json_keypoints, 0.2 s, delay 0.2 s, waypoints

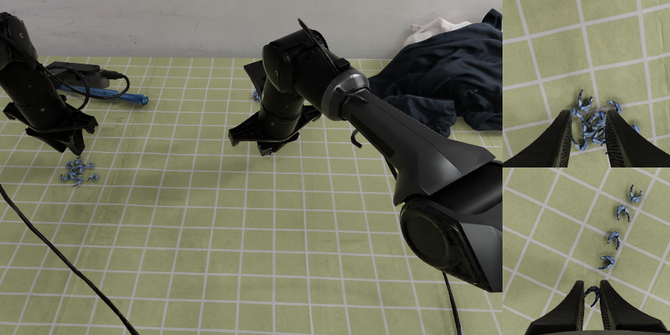R 510 -8 41, 32 13 -94, 39 -92 0, 13. L 511 320 46, 17 -4 -99, -25 -97 0, 23. Camera 11 18 525, 68 0 -73, 0 -100 -1
{"right": {"points": [472.3, -23.1, 154.1, 503.9, 7.7, 41.3, 516.8, -22.7, 41.4]}, "left": {"points": [491.5, 325.3, 163.8, 505.9, 299.0, 45.6, 516.8, 340.9, 45.5]}}

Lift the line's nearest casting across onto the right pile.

{"right": {"points": [471.7, -25.7, 153.8, 506.1, -0.8, 41.1, 514.0, -19.1, 41.2]}, "left": {"points": [492.4, 323.8, 164.1, 505.7, 297.4, 45.7, 516.5, 339.9, 45.6]}}
